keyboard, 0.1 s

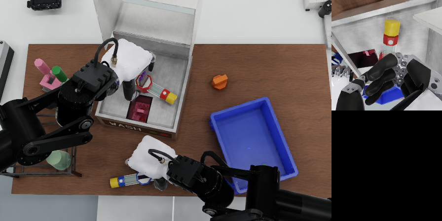R -74 907 85, -33 85 -41, -79 0 62, 52, tips -57 105 188, -61 178 204, -63 120 151, -83 124 141, -103 129 132. L -71 803 288, 33 93 -17, 43 1 90, 52, tips 35 104 188, 38 190 198, 43 127 147, 64 131 139, 85 135 132. Camera 976, -3 96 26, 100 3 0

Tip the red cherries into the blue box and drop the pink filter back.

R> d7 r15 w1 e2 j2 z10 L> a3 r13 s3 z6
